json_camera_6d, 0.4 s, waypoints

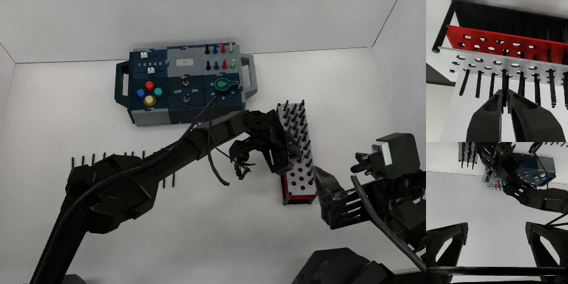R 200 39 582, -28 -44 85, -95 27 -18, 71. L 199 26 874, 69 34 64, -9 -83 54, 3. Camera 931, -2 -43 -90
{"right": {"position": [0.200, 0.039, 0.582], "rotation": [0.154, 0.856, 0.493, -0.946, 0.272, -0.176], "gripper": 0.071}, "left": {"position": [0.199, 0.026, 0.874], "rotation": [-0.716, 0.435, 0.547, -0.091, -0.834, 0.544], "gripper": 0.003}}

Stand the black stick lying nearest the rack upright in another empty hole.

{"right": {"position": [0.200, 0.039, 0.581], "rotation": [0.154, 0.856, 0.493, -0.946, 0.272, -0.177], "gripper": 0.071}, "left": {"position": [0.200, 0.030, 0.881], "rotation": [-0.718, 0.427, 0.550, -0.085, -0.838, 0.539], "gripper": 0.000}}
